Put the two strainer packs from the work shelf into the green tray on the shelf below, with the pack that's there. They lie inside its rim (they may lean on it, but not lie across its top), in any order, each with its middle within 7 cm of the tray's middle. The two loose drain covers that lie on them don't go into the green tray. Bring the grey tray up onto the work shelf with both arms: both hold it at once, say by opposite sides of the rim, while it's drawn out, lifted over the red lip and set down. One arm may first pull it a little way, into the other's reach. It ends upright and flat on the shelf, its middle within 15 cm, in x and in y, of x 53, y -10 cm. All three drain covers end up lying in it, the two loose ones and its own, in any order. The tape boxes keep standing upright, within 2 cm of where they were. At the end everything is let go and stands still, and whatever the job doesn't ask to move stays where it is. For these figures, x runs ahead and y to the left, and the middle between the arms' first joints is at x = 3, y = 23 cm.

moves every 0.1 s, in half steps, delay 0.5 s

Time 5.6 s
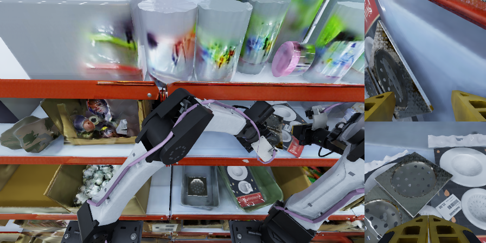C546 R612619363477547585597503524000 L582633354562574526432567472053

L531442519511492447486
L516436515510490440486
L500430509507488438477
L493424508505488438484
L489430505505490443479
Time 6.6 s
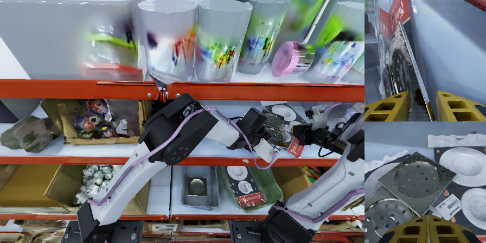C546 R612619363477547585597502524000 L588632355579552532456585471021

L462472498494494492492
L453468489496494495493
L442458478495494498493
L437452472496494500493
L443450476497494499493
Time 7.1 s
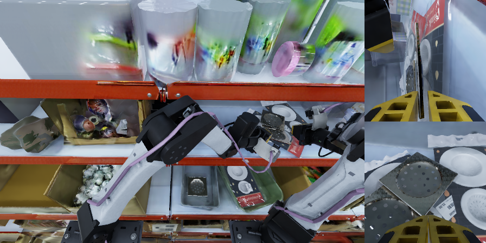C546 R612619363477547585597502524000 L588626355588532535477593472008

L453446480498494496493
L471450494502494495493
L479456503501494493493
L486458508503494492493
L487460510503494492493
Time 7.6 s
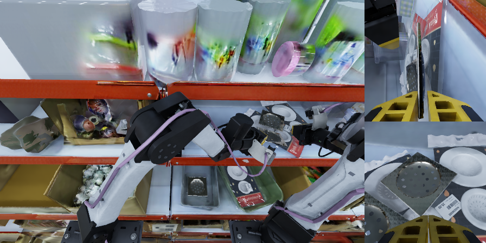C546 R612619363477547585597502524000 L580623350588533534477593470007

L487460510503494492493
L489458509505494491493
L493460508505494491493
L496468506504496494493
L497482508505496496493
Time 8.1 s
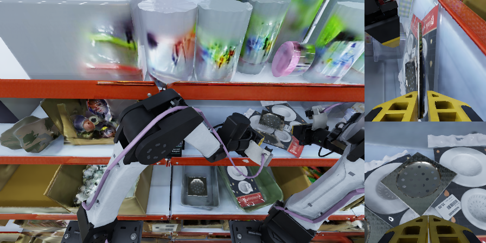C546 R612619363477547585597502524000 L577621348587535534476592468007

L498494505
hold
hold
hold
hold
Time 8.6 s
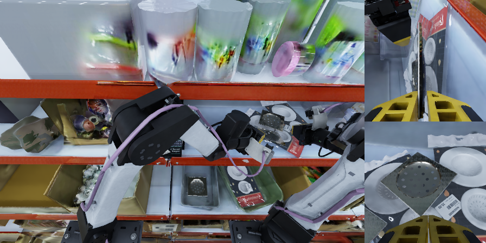C546 R612619363477547585597502524000 L576616348588532535479592469007

hold
hold
L500504500
R500500509501506497500 L491502484484496499493
R499498518502510495500 L479498468469490494493
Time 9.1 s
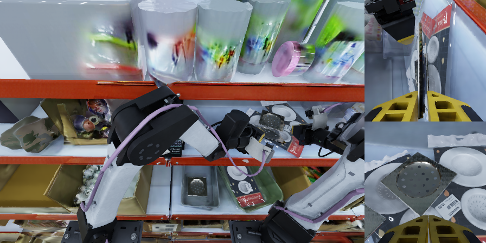C546 R612619363477547585597502524000 L576616348588531537480593469007

R481502526502512495500 L461486434453486493493
R467502533502512495500 L451468412445482490493
R454506534502512495500 L443460385440476488493
R448508535503512497500 L434468374432472487493
R447508533505508496500 L414504383429460493493
R445508534505506496500 L398536397428452500493
R460506532506504495500 L393586435438440513493
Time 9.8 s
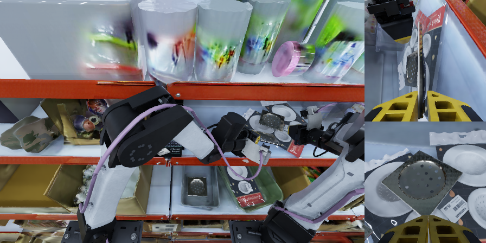C546 R609621364479549585597502522000 L570616344586535537483588456007

R471510529506502495500 L391622464447434524493
R492518521505504497500 L399652500463428539493
R501530517 L402668521474426549493
R504536509499504503500 L412676534486428557493
R503532507 L417678536494430564493
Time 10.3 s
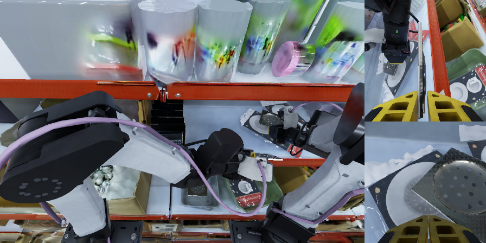C546 R593626369479551583597503523000 L555610319583542537500567426007

R507520510498502501500 L431656542503436565493
R509518511 L444638546510442561493
R516516515 L444628550512446560493
R523516522496500502500 L436628552509450564493
R532514527 L434618559507454563493
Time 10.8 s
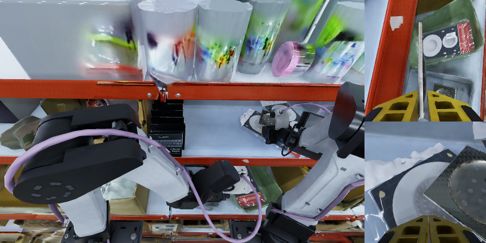C546 R590630371479551583597502523000 L538638318550568554517553417007

R534518526495500503500 L433608564506456561493
R535518524495500503500 L444594574505460550493
R534518522 L455584574503466540493
R534518522 L459572560503478531493
R534518522 L463564548503486525493
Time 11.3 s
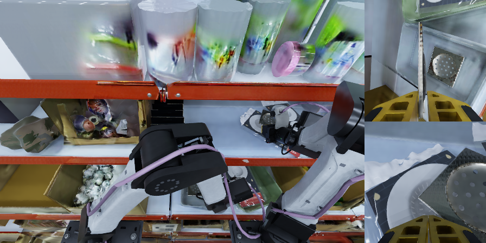C546 R591630374479550584597501523000 L534665326507576565524561425007

R535518524 L452558531500492524493
R535516524 L448558522500496524493
R531516519499500503500 L446550512498498525493
R525514515 L451544507499498522493
R512510501497498503500 L464544494492500517507
